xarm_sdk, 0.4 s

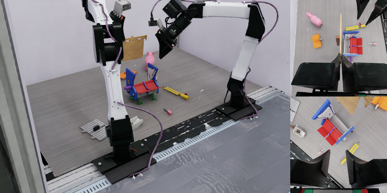R 276 -79 222, 44 50 -75, 67 -74 -10, 38. L 368 62 301, -1 -86 -51, -100 6 -7, 4. Camera -726 720 745, 71 -50 -50, -58 -82 0
right.set_servo_cartesian([275.6, -78.9, 222.0, -172.6, -41.1, 37.4])
right.set_gripper_position(364)
left.set_servo_cartesian([367.6, 62.4, 301.2, -171.8, -58.6, -100.5])
left.set_gripper_position(36)

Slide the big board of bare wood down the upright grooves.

right.set_servo_cartesian([288.2, -67.0, 216.7, -180.8, -43.6, 45.5])
right.set_gripper_position(368)
left.set_servo_cartesian([356.3, 50.3, 283.1, -180.7, -60.3, -93.5])
left.set_gripper_position(0)
